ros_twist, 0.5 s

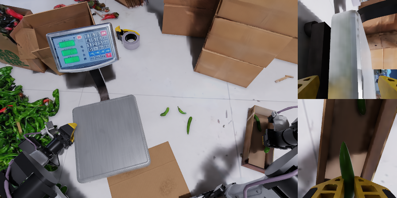R 142 -487 122, 11 -7 -99, -41 -91 2, 9. L 448 295 82, 62 -75 -23, -2 -31 95, 68. Camera 97 23 896, 44 -11 -89, -28 -96 -2

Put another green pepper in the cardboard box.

right_twist: {linear: {x: -0.001, y: 0.002, z: -0.002}, angular: {x: -0.01, y: 0.00, z: 0.00}}
right_gripper: {position: 0.006}
left_twist: {linear: {x: 0.000, y: 0.000, z: 0.000}, angular: {x: 0.00, y: 0.00, z: 0.00}}
left_gripper: {position: 0.068}
